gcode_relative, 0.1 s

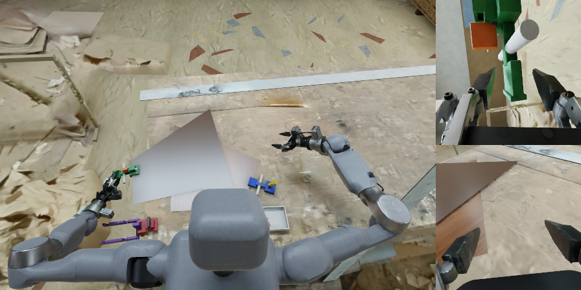R 622 -296 148, 49 69 -54, 82 -57 1, 87. L 482 535 -4, 95 -20 -23, -23 5 -97, 50. Camera -113 31 1141, 57 -2 -82, 0 -100 2

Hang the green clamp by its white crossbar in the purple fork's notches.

T1 G91 G1 X0.0 Y0.0 Z0.0 A0.0 B0.0 C0.0 S86.4
T2 G91 G1 X-0.5 Y0.2 Z0.2 A0.0 B0.0 C0.0 S50.5
